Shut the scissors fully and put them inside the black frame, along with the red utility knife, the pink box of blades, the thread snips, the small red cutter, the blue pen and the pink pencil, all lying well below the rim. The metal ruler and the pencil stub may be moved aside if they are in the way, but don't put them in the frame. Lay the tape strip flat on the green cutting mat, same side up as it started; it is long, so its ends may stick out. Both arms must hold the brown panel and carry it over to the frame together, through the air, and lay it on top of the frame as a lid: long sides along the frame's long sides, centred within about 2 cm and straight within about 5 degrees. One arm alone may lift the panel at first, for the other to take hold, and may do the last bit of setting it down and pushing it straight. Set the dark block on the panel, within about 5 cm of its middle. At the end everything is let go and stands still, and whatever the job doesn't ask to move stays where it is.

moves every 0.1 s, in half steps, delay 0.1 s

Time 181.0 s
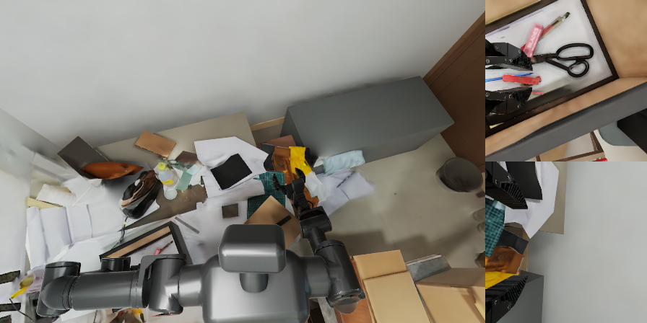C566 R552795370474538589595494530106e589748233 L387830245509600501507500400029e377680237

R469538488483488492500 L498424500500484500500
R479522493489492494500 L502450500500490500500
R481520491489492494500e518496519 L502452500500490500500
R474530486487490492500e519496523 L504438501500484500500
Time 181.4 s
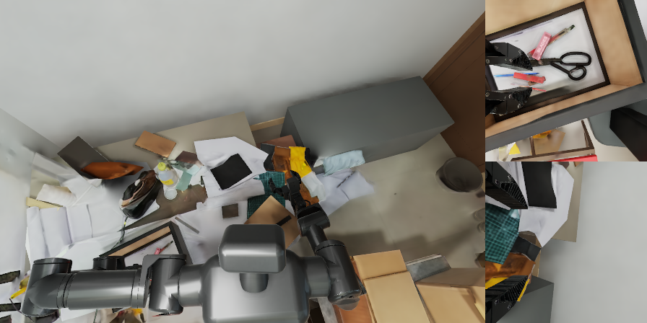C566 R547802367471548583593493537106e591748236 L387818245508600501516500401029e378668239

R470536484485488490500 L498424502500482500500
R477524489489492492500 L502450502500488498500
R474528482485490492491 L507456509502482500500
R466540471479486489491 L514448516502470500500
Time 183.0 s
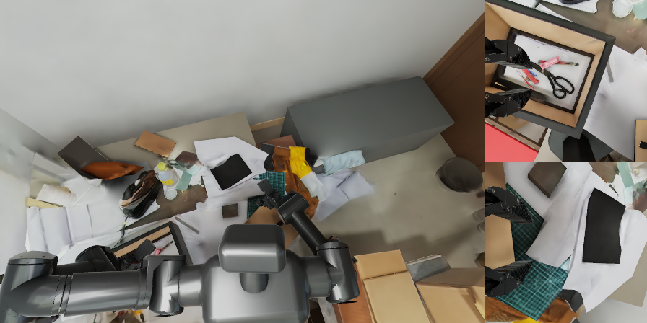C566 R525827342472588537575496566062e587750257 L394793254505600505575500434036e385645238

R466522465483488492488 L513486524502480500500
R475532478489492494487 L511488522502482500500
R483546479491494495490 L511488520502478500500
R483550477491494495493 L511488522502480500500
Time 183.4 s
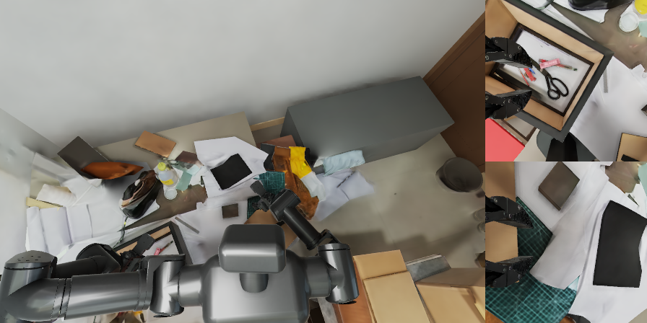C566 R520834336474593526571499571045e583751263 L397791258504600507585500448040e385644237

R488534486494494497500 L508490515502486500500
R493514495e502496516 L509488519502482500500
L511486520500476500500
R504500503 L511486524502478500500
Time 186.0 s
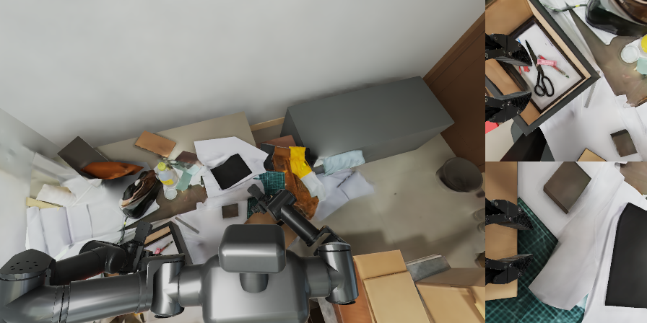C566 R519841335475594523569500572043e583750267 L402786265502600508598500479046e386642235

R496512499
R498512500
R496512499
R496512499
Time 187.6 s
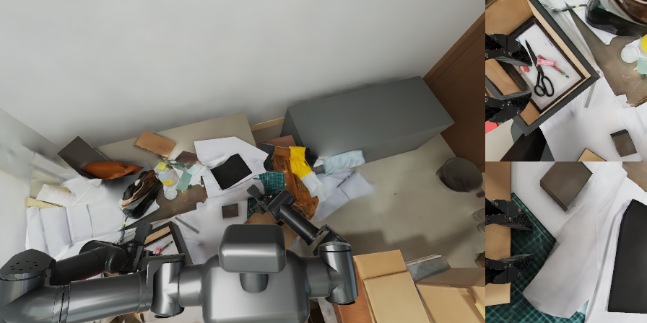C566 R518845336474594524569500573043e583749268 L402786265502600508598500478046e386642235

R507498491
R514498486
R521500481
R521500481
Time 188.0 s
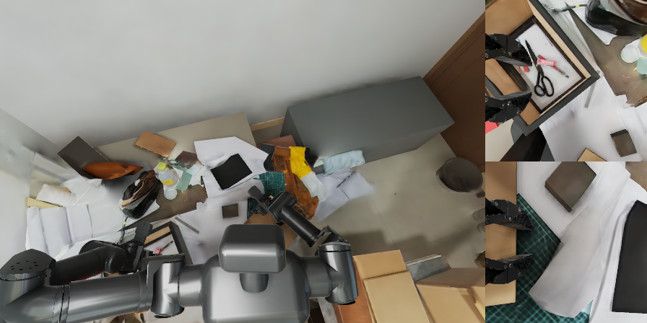C566 R520845333474594524569500573043e585749266 L402786265502600508598500478046e386642235

R514500488
R512502487
R512500487
R512500487
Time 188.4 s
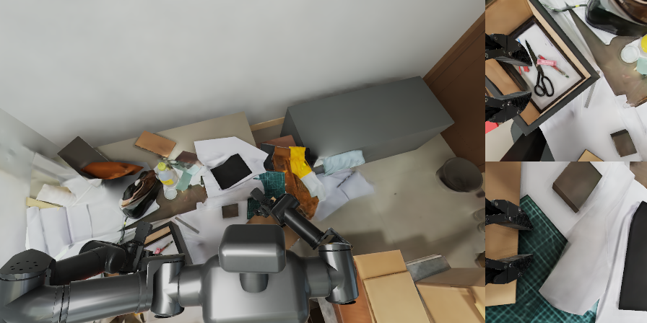C566 R523845331474593524569500573043e588749264 L402786265502600508598500478046e386642235

R507488493
R503476496
R500480502
R499492504
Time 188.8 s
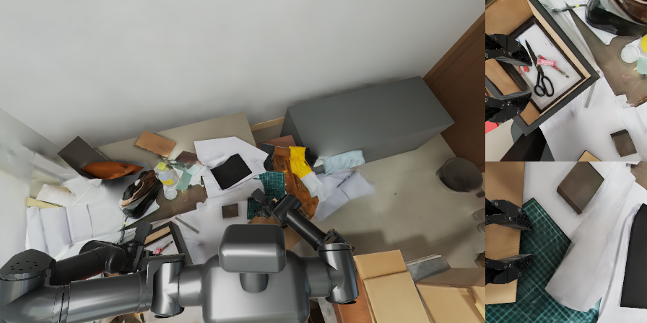C566 R523842330474594524569500573043e590748263 L402786265502600508598500478046e386642235

hold
hold
R502482498501486496500
R505468497499472492500
R513470494501464490500
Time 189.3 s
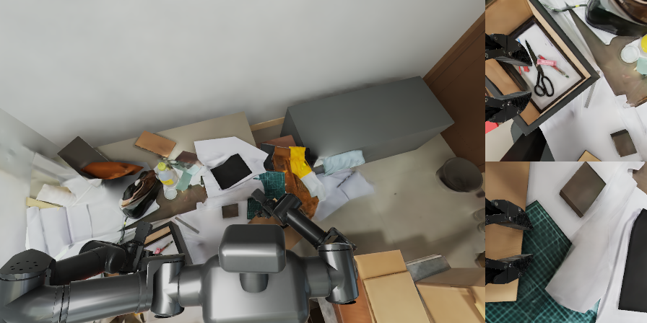C566 R524840328475595520562500579043e592747266 L402786265502600508598500478046e386642235

R520482487502462488500
R530494476500462488500
R530496474499464490500
R534498474502464488500
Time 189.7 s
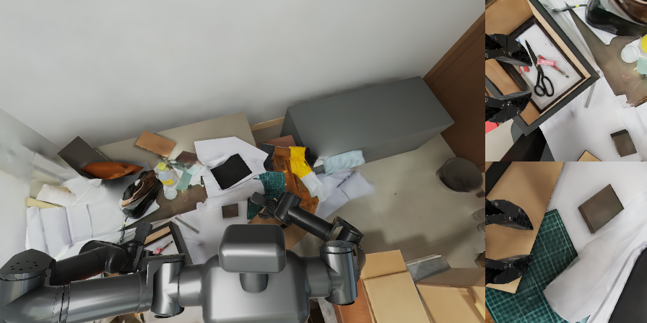C566 R530837324477596513540497592043e600741274 L402786265502600508598500478046e386642235

R530498472502462488500
R528498472499462490500
R530500474499464490500
R532500476500464488500
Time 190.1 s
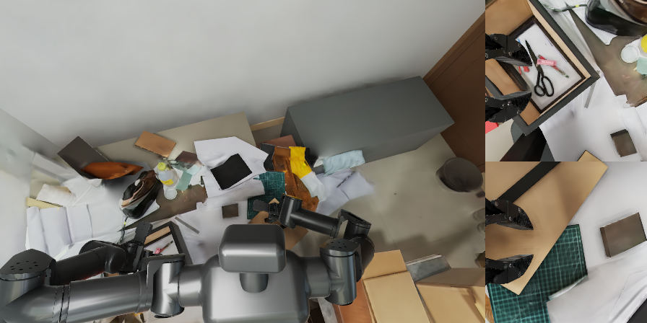C566 R536838318482598508515495599043e606734279 L402786265502600508598500478046e386642235

R530498472500462488500
R530498472499462490500
R530498472499464490500
R532500472499464490500
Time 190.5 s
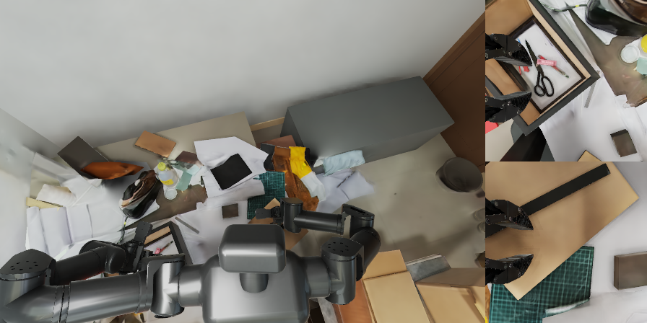C566 R542837313489599503488495599043e610728284 L402786265502600508598500478046e386642235

R530500470499464490500
R532500472499466490500
R523498477499472492500
R521498483499478492500
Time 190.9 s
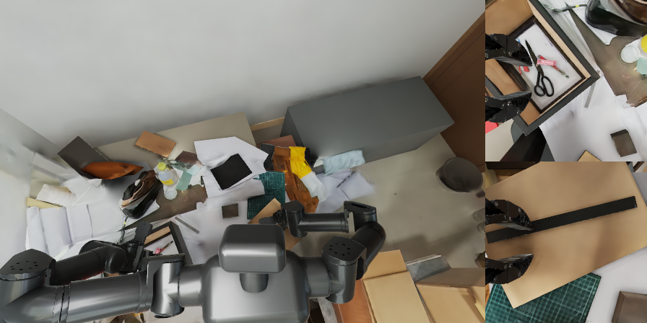C566 R548838307495600501466497594043e612724287 L402786265502600508598500478046e386642235

R510498489499486496500
R507500491500490498500
R509500493500488498500
R512502487499488496500
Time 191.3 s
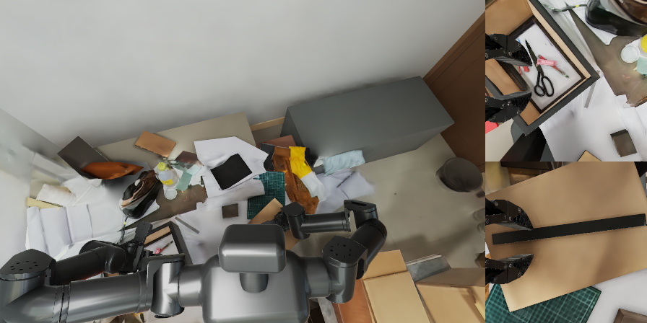C566 R550838305497600500457499590043e613722288 L402786265502600508598500478046e386642235

R511502491501488496500
R510500489501488496500
R508500489498488498500
R503500494500492498500
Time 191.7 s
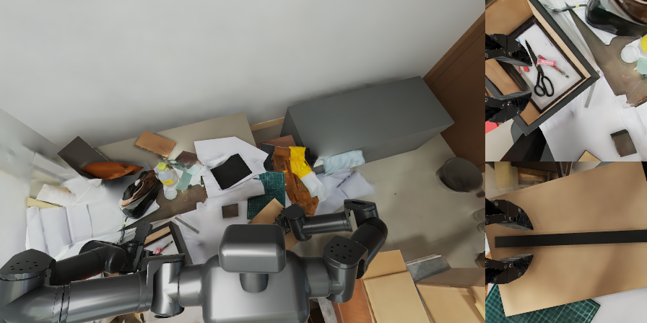C566 R552838303500600499450501587043e613721289 L402786265502600508598500478046e386642235

hold
hold
R496498499
R496498499
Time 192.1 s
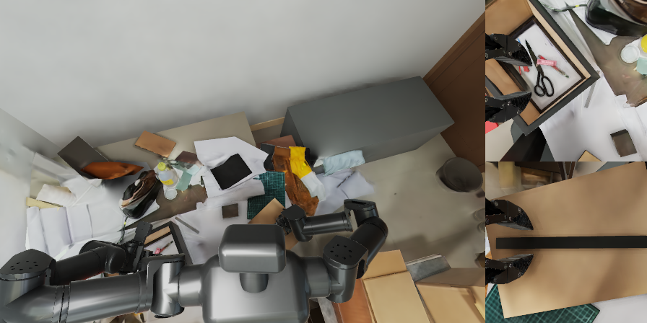C566 R553838303501600500449500586043e613720289 L402786265502600508598500478046e386642235

hold
hold
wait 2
R500506500
R500512500
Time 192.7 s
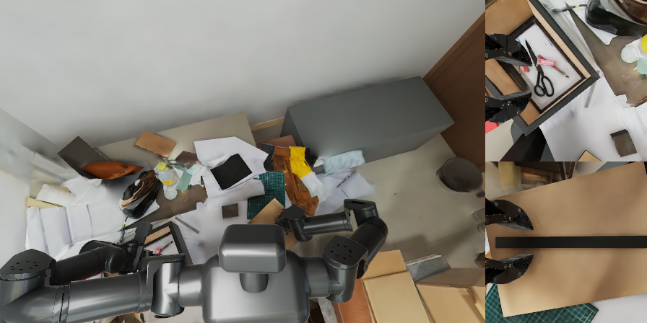C566 R553838303501600500449500586043e613721290 L402786265502600508598500478046e386642235

R500514500
R500514498
R500516500
R500514500
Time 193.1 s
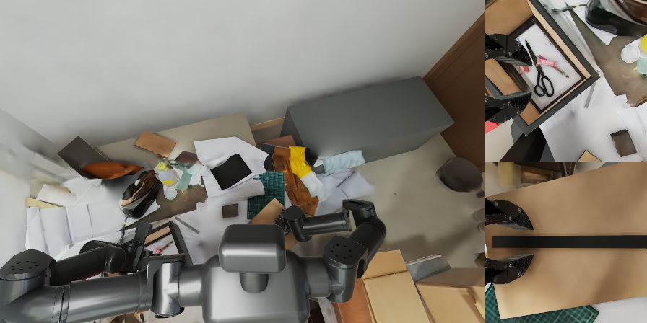C566 R553841303501600500449500586043e612722290 L402786265502600508598500478046e386642235

R500514500
R498516498498498502500
R500514498
R502510500
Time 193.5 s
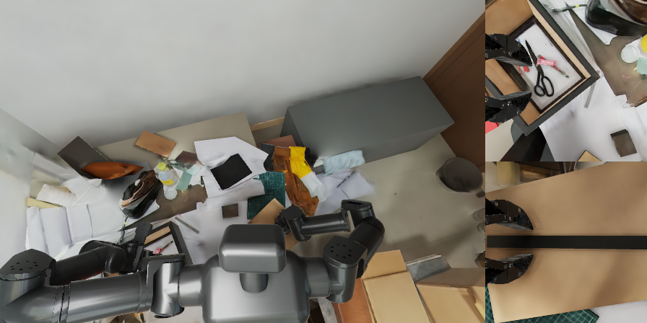C566 R553843303500600500448500585043e611723289 L402786265502600508598500478046e386642235

R500510498
R498510498
R500510500
R500508500
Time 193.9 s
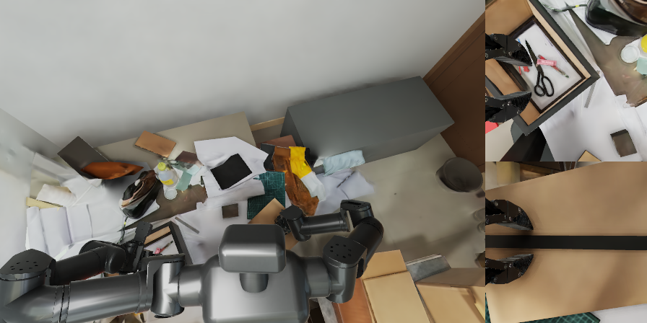C566 R552845303500600499448501585043e610723289 L402786265502600508598500478046e386642235

R500500500
hold
R500498500
hold
R502498500500500500472
R502496500500500500472
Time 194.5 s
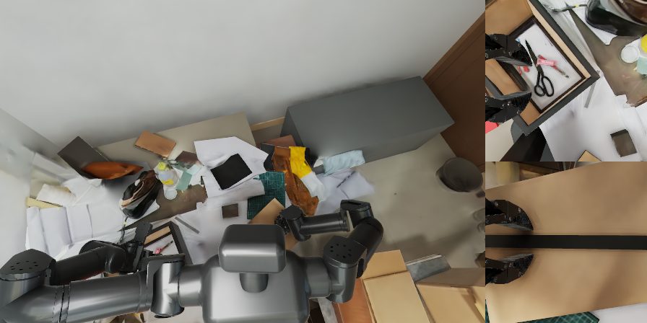C566 R552845303500600499448501585037e610723289 L402786265502600508598500478046e386642235

R504498501500500500478
R504500501500500500486
R502500500500500500486
R502500500500500500486
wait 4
R505496523500498500490
R508490543500494500490
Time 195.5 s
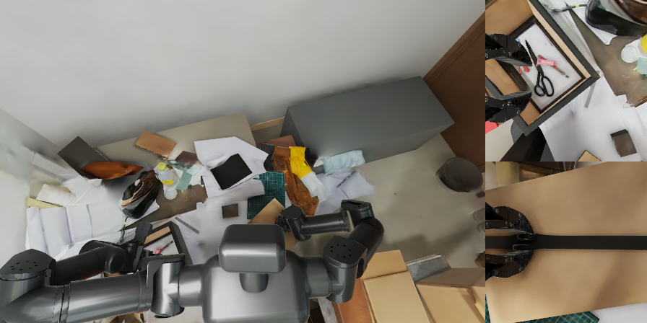C566 R552844304499600499447501585030e610722290 L402786265502600508598500478046e386642235

R513492568502494498490
R514496577502492498490
R508498558
R504498559502494500490
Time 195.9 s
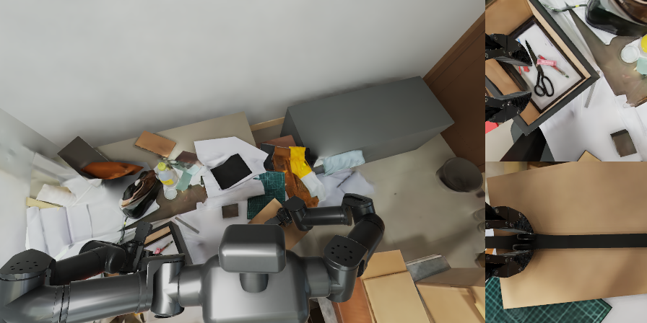C566 R555843317501600500443501582030e610720294 L402786265502600508598500478046e386642235

R502500563500492500490
R505498555
R500498557502496500490
R496500562500492502490
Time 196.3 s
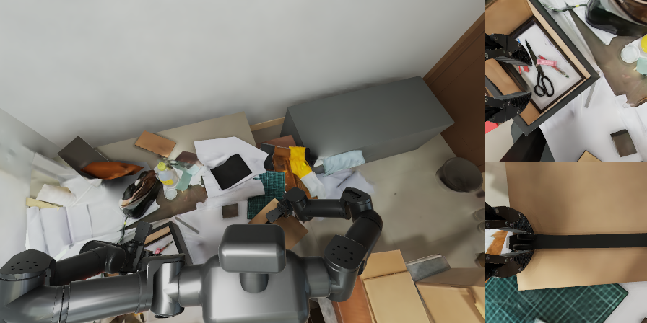C566 R556843326500600499439501579030e607718297 L402786265502600508598500478046e386642235

R497498552
R495498554502496500490
R488502557498492500490
R484498575500492498490
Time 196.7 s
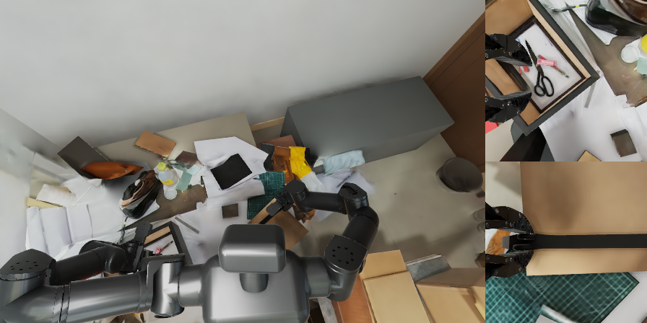C566 R555844337500600499434501575030e602718301 L402786265502600508598500478046e386642235

R482498576502492500490
R476500569502492500490
R481500564502494500490
R482498542
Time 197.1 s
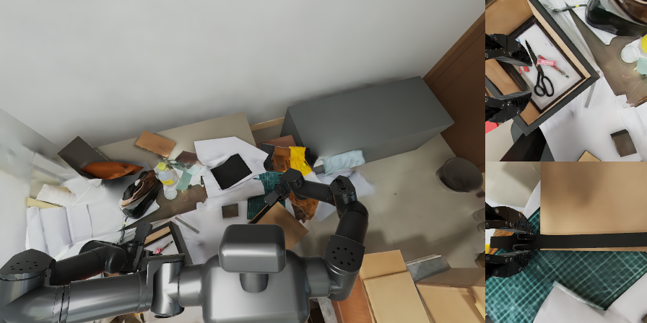C566 R552844351500600500430500571030e594719305 L402786265502600508598500478046e386642235

R487498535500498500490
R486500532
R485498534500496500490
R488500527
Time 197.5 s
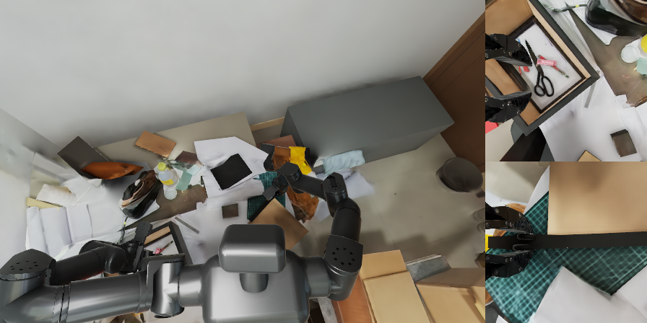C566 R550844357501600500428501570030e587720308 L402786265502600508598500478046e386642235

R489500519
R490502515
R490504513500498502490
R490506511
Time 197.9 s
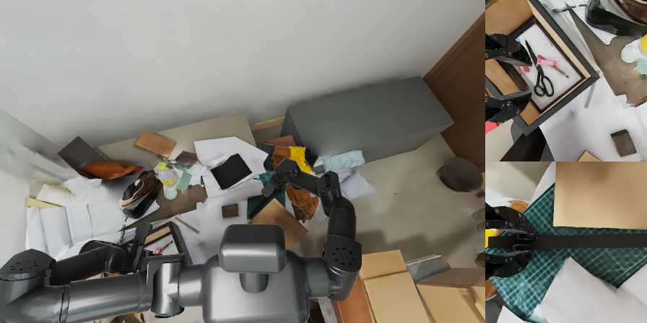C566 R549844361501600500427500569030e582721309 L402786265502600508598500478046e386642235

R492508511
R491508509
R492504503500500500515
R494502499500500500515
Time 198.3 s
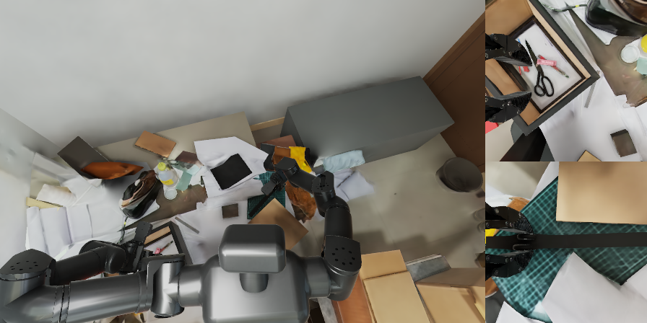C566 R549845363501600500427500568031e578722309 L402786265502600508598500478046e386642235

R494500497500500500513
R496500497500500500506
R496502497
hold
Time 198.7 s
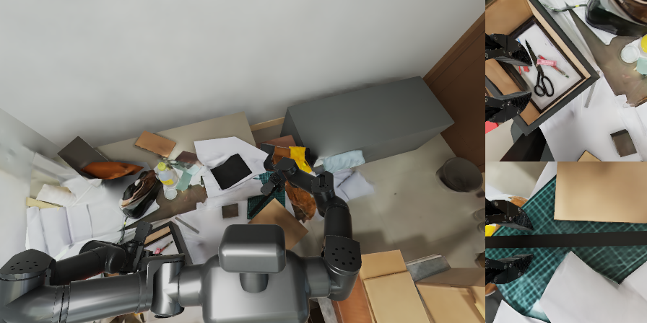C566 R548845363501600501427500568043e578722309 L402786265502600508598500478046e386642235

hold
R494500497
R496500497
hold
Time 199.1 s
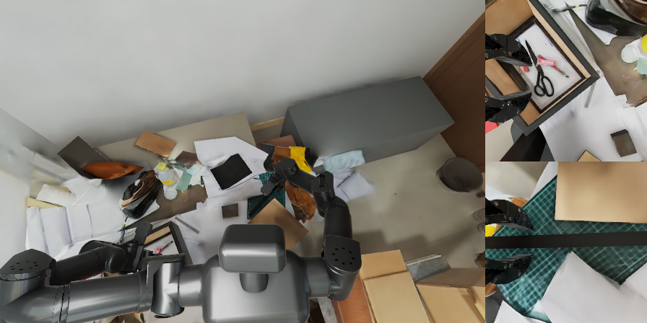C566 R548845362501600500427500568043e579722309 L402786265502600508598500478046e386642235

hold
hold
R505472495501494506500
R508442489503488510500
R518446484506482519505
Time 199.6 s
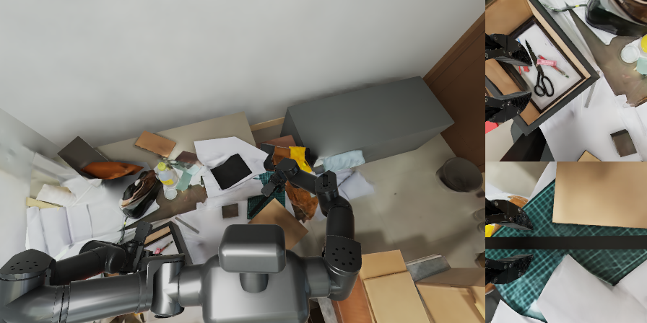C566 R549841361498600501424498565043e585719309 L402786265502600508598500478046e386642235

R517468476507474525505
R527486467505472525506
R529490468505474523500
R527490467507474523505
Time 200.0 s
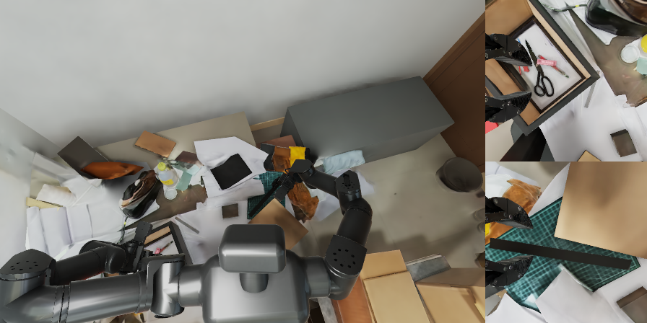C566 R552836355479598503415480549049e599713306 L402786265502600508598500478046e386642235

R529492466507472525500
R531492464505472525506
R535492466505474523500
R537492463505476523506
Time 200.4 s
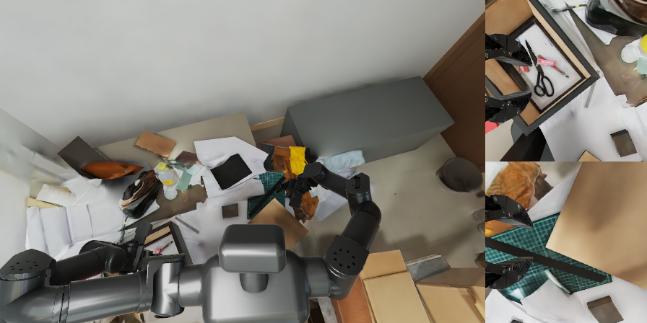C566 R556834348460592502412461529054e606711303 L402786265502600508598500478046e386642235

R538492459505474523500
R543494453507474523505
R545494450507474523500
R550498440503478521500
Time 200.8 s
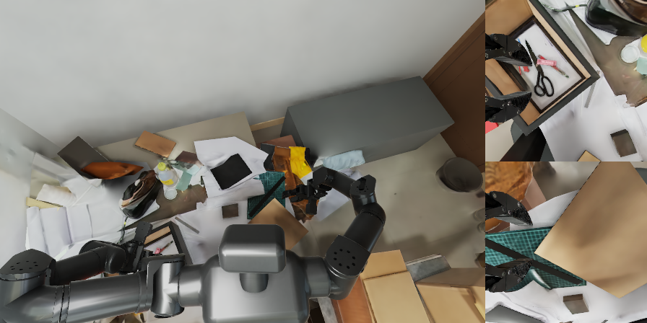C566 R563832339444583497417444509059e609711301 L402786265502600508598500478046e386642235

R551500436504480519500
R541502447504484515500
R539502447503486510500
R540500443503488510500
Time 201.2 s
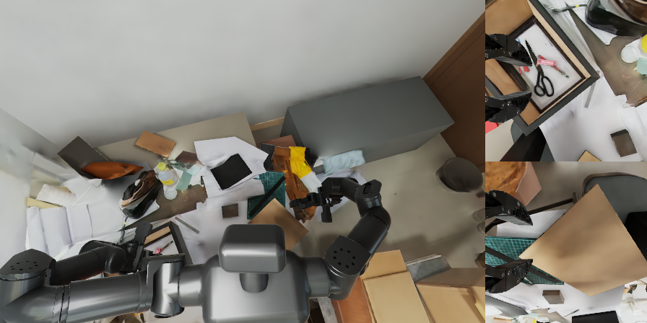C566 R571832328435576491424435496059e613711297 L402786265502600508598500478046e386642235

R549502436501488510500
R532504454499492508500
R530506456501494506500
R537506449503490508500
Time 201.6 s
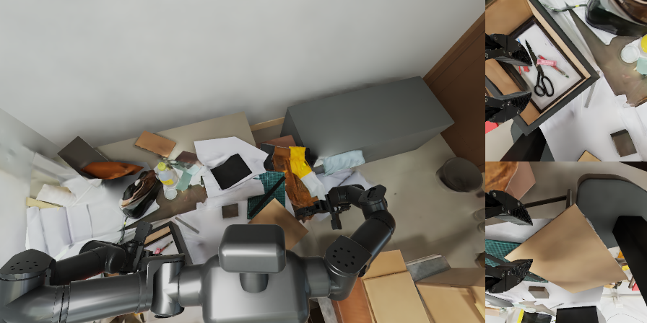C566 R577832319431571488429430490059e617711293 L402786265502600508598500478046e386642235

R545508435501490508500
R532506454499494506500
R516518472
R502530484500498502500
